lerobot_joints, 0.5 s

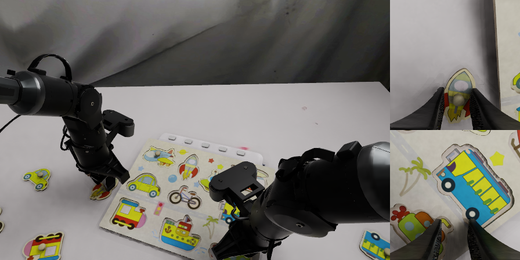R joints 44 93 -36 -23 22 35, 226 -114 28, 27 12 -96, 49 -87 3, 26. L joints -14 120 -74 0 51 13, 352 171 20, 0 1 -100, -56 -83 0, 25. Camera 6 -37 477, 74 3 -67, 1 -100 -3
{"right_j1.pos": 43.8, "right_j2.pos": 93.5, "right_j3.pos": -35.8, "right_j4.pos": -22.5, "right_j5.pos": 21.6, "right_j6.pos": 34.5, "right_grip.pos": 26, "left_j1.pos": -13.6, "left_j2.pos": 119.9, "left_j3.pos": -73.9, "left_j4.pos": -0.1, "left_j5.pos": 50.9, "left_j6.pos": 13.0, "left_grip.pos": 25}

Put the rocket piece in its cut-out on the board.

{"right_j1.pos": 43.6, "right_j2.pos": 94.1, "right_j3.pos": -36.0, "right_j4.pos": -22.0, "right_j5.pos": 21.2, "right_j6.pos": 34.3, "right_grip.pos": 26, "left_j1.pos": -13.6, "left_j2.pos": 119.9, "left_j3.pos": -73.4, "left_j4.pos": -0.8, "left_j5.pos": 50.9, "left_j6.pos": 13.1, "left_grip.pos": 26}
